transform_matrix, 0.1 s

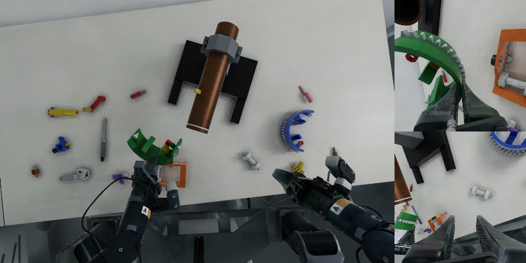R 183 -219 192, 32 39 -87, -54 -68 -50, 33. L 227 114 139, 67 -12 -73, -73 1 -68, 6. Camera 296 -17 696, 2 1 -100, -5 -100 -1
right matrix: 0.779 -0.539 0.319 0.183 -0.626 -0.677 0.387 -0.219 0.007 -0.501 -0.865 0.192; gripper: 0.033
left matrix: -0.089 -0.733 0.674 0.227 -0.993 0.013 -0.116 0.114 0.076 -0.680 -0.730 0.139; gripper: 0.006

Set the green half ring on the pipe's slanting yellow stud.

right matrix: 0.774 -0.576 0.263 0.186 -0.623 -0.616 0.482 -0.187 -0.116 -0.537 -0.836 0.194; gripper: 0.032
left matrix: -0.216 -0.700 0.681 0.217 -0.976 0.158 -0.147 0.113 -0.005 -0.697 -0.717 0.133; gripper: 0.000
